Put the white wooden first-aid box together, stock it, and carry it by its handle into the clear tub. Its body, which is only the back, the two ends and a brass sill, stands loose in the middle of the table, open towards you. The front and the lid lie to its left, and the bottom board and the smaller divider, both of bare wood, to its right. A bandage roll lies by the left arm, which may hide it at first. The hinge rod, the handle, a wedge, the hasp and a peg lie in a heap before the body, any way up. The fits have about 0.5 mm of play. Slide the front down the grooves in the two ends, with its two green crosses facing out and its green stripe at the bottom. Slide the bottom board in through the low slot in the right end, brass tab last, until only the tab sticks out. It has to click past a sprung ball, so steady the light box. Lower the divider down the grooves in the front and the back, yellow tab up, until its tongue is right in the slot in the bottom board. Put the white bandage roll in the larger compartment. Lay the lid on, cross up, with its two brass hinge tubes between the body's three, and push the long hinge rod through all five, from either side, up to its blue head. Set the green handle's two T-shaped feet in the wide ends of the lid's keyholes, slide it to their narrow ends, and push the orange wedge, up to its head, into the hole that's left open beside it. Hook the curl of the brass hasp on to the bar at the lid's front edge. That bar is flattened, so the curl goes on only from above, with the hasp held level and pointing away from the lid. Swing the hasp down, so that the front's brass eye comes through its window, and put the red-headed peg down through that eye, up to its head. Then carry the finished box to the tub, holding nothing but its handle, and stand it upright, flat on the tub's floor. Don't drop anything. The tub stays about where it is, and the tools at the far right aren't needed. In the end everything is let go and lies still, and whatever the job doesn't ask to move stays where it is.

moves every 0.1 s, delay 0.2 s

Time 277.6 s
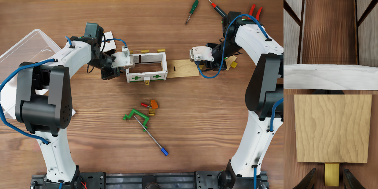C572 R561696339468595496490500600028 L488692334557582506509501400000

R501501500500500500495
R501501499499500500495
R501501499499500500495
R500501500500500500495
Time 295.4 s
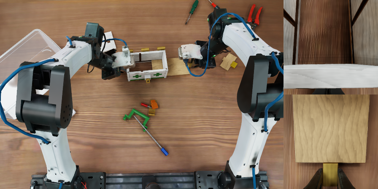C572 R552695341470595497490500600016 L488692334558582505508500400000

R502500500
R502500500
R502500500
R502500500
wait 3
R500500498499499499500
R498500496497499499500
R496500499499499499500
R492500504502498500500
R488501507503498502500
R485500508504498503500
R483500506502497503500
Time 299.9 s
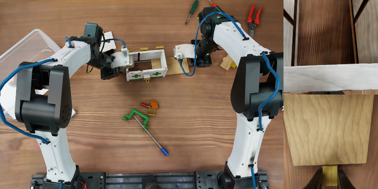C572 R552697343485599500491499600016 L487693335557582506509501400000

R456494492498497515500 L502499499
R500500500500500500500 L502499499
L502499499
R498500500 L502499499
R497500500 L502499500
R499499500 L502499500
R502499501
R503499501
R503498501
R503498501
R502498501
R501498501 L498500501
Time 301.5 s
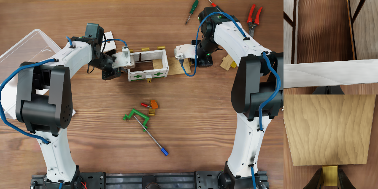C572 R553697343487599499490499599016 L489692334558581505508500400000

R499498501 L496501502
R499498501 L496501502
R499498501 L496501502
R499498501 L496501502
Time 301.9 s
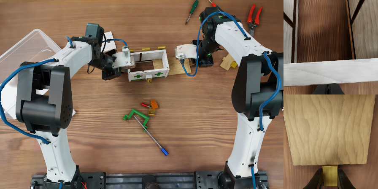C572 R553697343485599499490499599016 L489692334559581505508500400000

R499498502 L496501502
R499498501 L496501502
R499499501 L496501502
R499499501 L496501502
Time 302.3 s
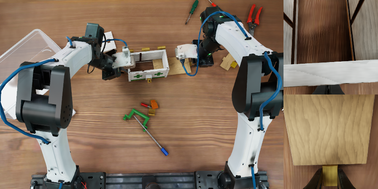C572 R553697343485599499490500599016 L489692334559581505508500400000

R499499501 L496501502
R499499501 L497501502
L498500502
L498500501
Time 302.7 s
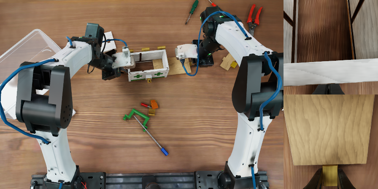C572 R553697343485599499490500599016 L489692334558581505508500400000

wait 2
R499500501500500502500
R499500501500500504500
R499501502499498507500
R500501502498497510500
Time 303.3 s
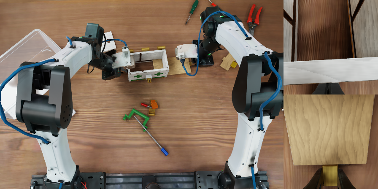C572 R553696343484599499490500600016 L488693334558582505508500400000

R500503503499496510500
R501506501498496509500
R501505499498497506500
R501505499499498503500
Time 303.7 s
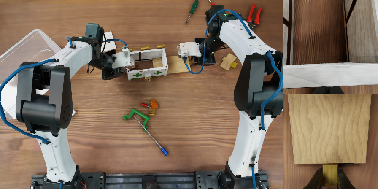C572 R553695344474597498488499599016 L488693334558582505508500400000

R501505499
R501506499
R502506499
R502506499
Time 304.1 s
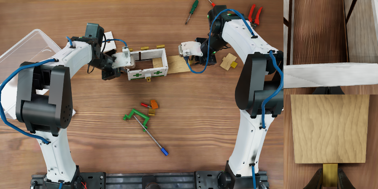C572 R553695344471596498488499599016 L488693334558582505508500400000

R503505500499498500500
R503505500
R503504499
R503503499
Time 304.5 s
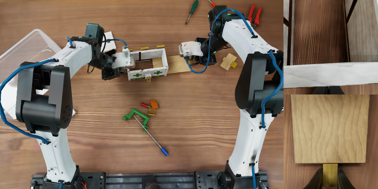C572 R553696344470595497487499599016 L488693334558582505508500400000

R503502499
R503502499499499498500
R503500499
R503499500
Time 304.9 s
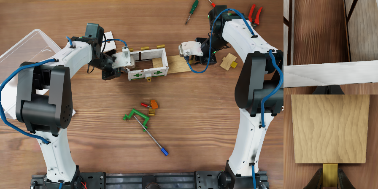C572 R553696345470595497486499599016 L488693334558582505508500400000

R503499500
R503499500
R503500499
R503500499
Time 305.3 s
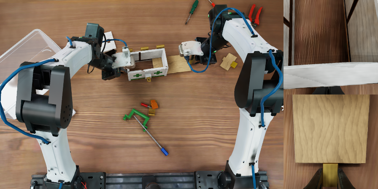C572 R553695345470595496485499599016 L488693334558582505508500400000

R503500499
R503500499
R503500499
R503500499
R503500499
R503500500
R502500499
hold
R502500500
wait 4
R500500498499499499500
R498500495497498499500
R495500499499499499500
R491501504502499501500
R488502507504499502500
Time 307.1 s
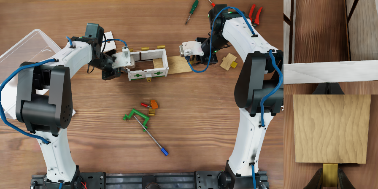C572 R554695344472596494485502599016 L488693334558582505508500400000

R486501509505499503500
R485501505502499503500
R484501500499499503500
R482501497497499503500
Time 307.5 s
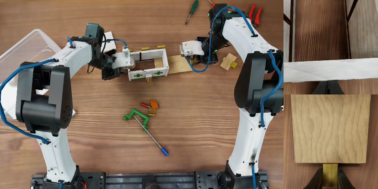C572 R554695345474597496485500599016 L488693334558582505508500400000

R480500496496499503500
R478501499499499504500
R476501502502499505500
R474501504504499506500
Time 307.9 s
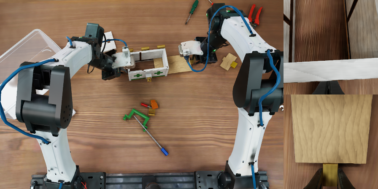C572 R554695344476597494485502599016 L488693334558582505508500400000

R474501504504500506500
R475500498501500506500
R474499493498501506500
R472498490496500506500
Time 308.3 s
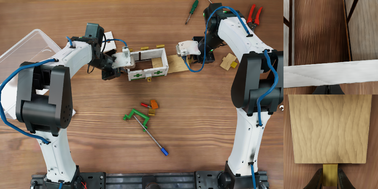C572 R552696346477597497484499599016 L488693334558582505508500400000

R470498488495500506500
R468498492498500507500
R466497497500499508500
R464497499502499509500
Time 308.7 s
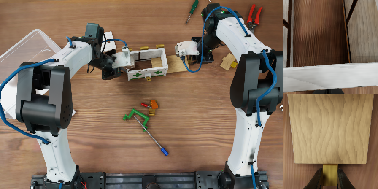C572 R552696345479598496485501599016 L488692334557582505508501400000

R462497499503498510500
R461496499503498511500
R461495494500499511500
R461495491498499511500
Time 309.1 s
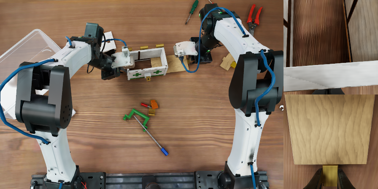C572 R551697346481598498485499599016 L488692334557582506509501400000

R461495490497498511500
R460495490497498511500
R459495492498498512500
R459495492498498512500
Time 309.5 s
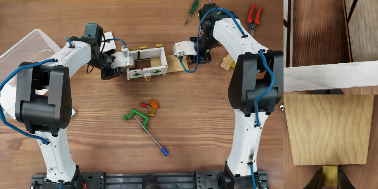C572 R551697346482598498486499599016 L488692334557582506509501400000

R459495491498498512500
R459495492498498513500
R459495492498498513500
R459495492498498513500
R459495491498498513500
R459495492498498513500
R459495491498498513500
R459495492498498513500
R459495491498498513500
R459495491498498513500
R459495491498498513500
R459495491498498513500
R500500500500500500500
hold
R498500501
R494499501
R494500500
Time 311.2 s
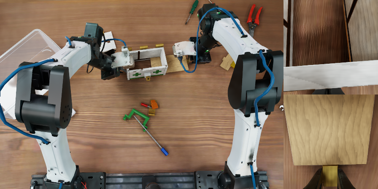C572 R551697346483599498486500599016 L488692334558582506509501400000

R496499501
R499499501
R499499502
R501498502
R502498502
R502498502
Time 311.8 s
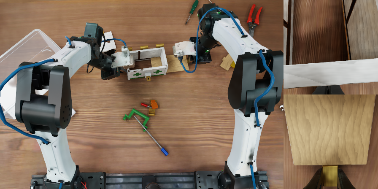C572 R551697346484599498486500599016 L488692334558581505509500400000

R502498502 L499501501
R501499502 L498501501
R501499502 L498501501
R501498502 L498501501
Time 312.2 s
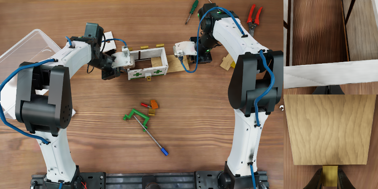C572 R552697346484599498485500599016 L488692334558581505509500400000

R501499502 L498501501
R501499502 L498501501
L498501501
L498501501
L498501501
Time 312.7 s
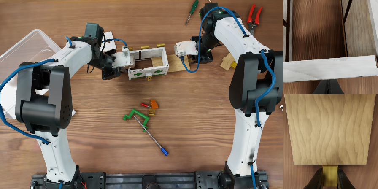C572 R552696346483598498485499599016 L488692334558581505508500400000

L498501501
hold
hold
hold
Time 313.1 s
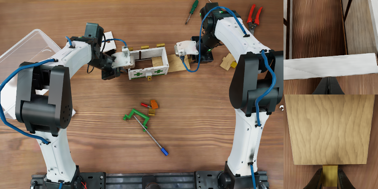C572 R552696346483598498485499599016 L488692334558581505509501400000

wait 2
R499501500500501502500 L495499503500498500500
R499501500499500503500 L491498506500496500500
R499502500498499506500 L491498509500494500500
R499503501498498508500 L491498511500492500500
R498502501499498508500 L497501509499493500500
R498501501499498507500 L502502507499495500500
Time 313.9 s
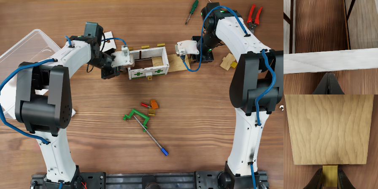C572 R553697347478598497486500599016 L487692336557582507511501401000

R498501500499498506500 L505504505499496500500
R497501500500499504500 L504505504
R497501499500499503500 L505507501
R498501498 L506508500
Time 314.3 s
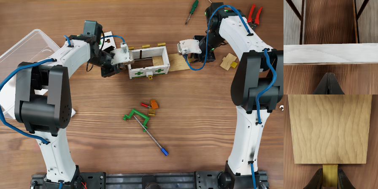C572 R553696347473596496485500599016 L487691338557582510515502401000

R498502498 L505508500
R497502498 L504508499
R498502498 L503507500
R498502498 L502506500
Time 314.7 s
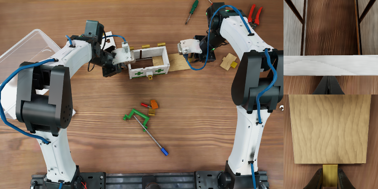C572 R553696347472596496485500599016 L488692338557582510516501401000

R499502498 L502506500
R500502499 L502506499
R500502499 L502505499
R500502499499499500500 L501503499
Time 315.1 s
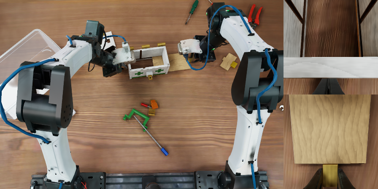C572 R553696347471596496485500599016 L489692338557582510516501401000

R500500500 L500502500
hold
R500498501
R499497501500498499500
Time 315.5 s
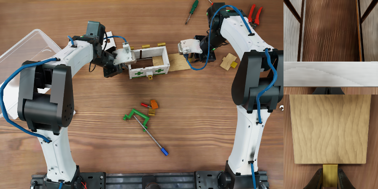C572 R553696347471596496484500599016 L489693338557582510517500401000

R500497502
R500497502
R500497502
R500498501
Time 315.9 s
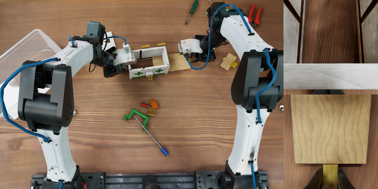C572 R553696347471596495483500599016 L489693338557582510517500401000

R500498501
R500498501
R500498501
R500498501
R500498501
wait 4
R498500497498499499500
R497500494496499499500
R496501498499499499500
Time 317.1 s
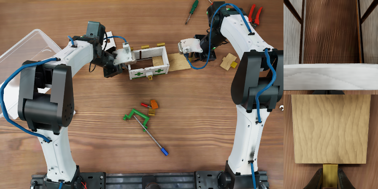C572 R553695347471596494483501599016 L489693338557582510517500401000

R494501502502499500500
R492501505504499500500
R490501507505499501500
R490501501502499501500
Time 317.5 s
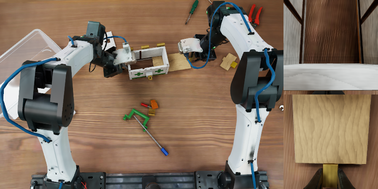C572 R552695348472596494482501598016 L489693338557582510517500401000

R490501494498499500500
R489501490495500500500
R487501488494500500500
R484501493497500501500
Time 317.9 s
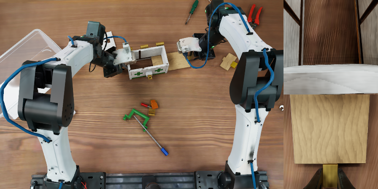C572 R552695348473596496481499598016 L489693338556582510517500401000

R484501498500500502500
R484501502503500502500
R485501504504501503500
R486501497501501502500
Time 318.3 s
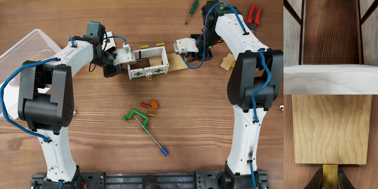C572 R549695348473596495480500598016 L489693338556582510517500401000

R485500492498501502500
R483499488495501501500
R481499485493501501500
R479498489497501502500
